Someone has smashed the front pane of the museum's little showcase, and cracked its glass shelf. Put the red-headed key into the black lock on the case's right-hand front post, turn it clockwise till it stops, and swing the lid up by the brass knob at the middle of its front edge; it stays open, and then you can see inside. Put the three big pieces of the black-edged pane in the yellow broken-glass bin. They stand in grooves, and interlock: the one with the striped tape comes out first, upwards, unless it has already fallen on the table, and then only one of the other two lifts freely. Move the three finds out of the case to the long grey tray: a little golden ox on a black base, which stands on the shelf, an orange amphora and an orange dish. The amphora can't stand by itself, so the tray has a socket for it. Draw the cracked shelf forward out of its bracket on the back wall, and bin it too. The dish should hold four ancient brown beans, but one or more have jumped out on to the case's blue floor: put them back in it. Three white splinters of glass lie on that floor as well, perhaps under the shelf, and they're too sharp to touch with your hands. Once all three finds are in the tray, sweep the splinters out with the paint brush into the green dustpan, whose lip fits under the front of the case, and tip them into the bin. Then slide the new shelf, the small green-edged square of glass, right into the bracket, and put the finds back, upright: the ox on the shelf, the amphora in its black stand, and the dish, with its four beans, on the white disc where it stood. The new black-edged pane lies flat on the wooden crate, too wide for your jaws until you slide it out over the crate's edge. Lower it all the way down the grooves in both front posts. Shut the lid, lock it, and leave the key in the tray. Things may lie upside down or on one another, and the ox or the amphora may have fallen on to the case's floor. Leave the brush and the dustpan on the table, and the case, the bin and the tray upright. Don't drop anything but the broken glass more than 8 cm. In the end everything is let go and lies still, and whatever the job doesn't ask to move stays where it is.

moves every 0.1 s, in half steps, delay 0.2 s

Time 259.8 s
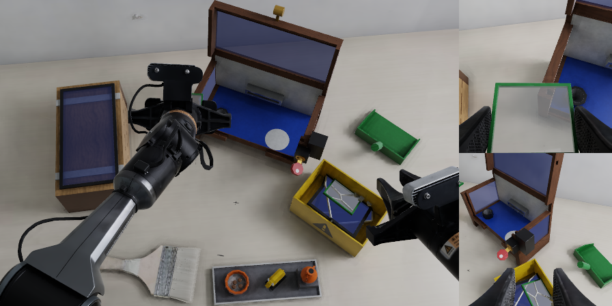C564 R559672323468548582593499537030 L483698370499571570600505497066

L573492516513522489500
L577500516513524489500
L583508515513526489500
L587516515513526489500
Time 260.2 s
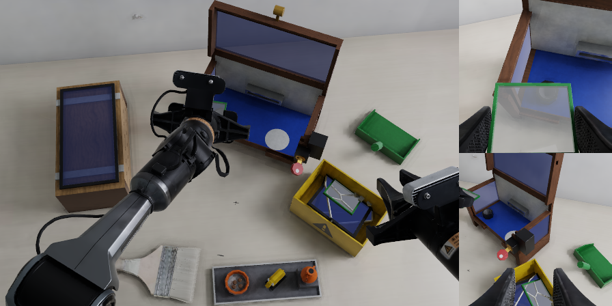C564 R559672323468548582593499537030 L493704370508571570599504485066

L585518513513526489500
L581512515513524489500
L565496515513518489500
L556486522513514489500
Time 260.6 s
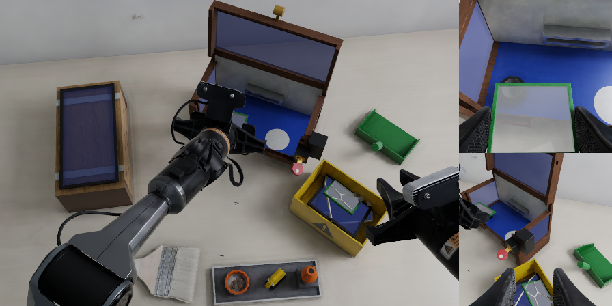C564 R559672323468548582593499537030 L502715370516571568596504473066

L553474528513512487500
L551470532513510487500
L549466531513510487500
L543460527513508487500
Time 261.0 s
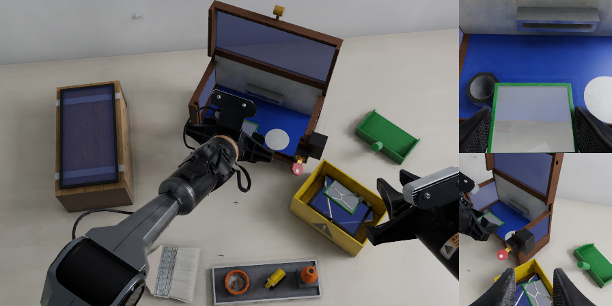C564 R559672323468548582593499537030 L507722371520572567594504467066

L539456528513506487500
L535454530513504487500
L533454532513504487500
L529454533513502487500
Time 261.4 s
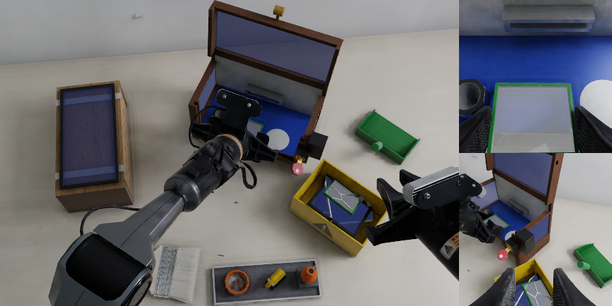C564 R559672323468548582593499537030 L509724373522572566593504465066

L527456533513502489500
L525454529513502489500
L524452523513502489500
L522450518511502489500
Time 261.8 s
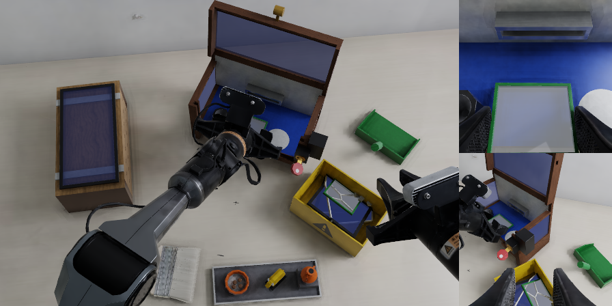C564 R559672323468548582593499537030 L511725375523571566593503464066

L522448518511502489500
L522448518511502489500
L520448518513502489500
L516456516511500491500
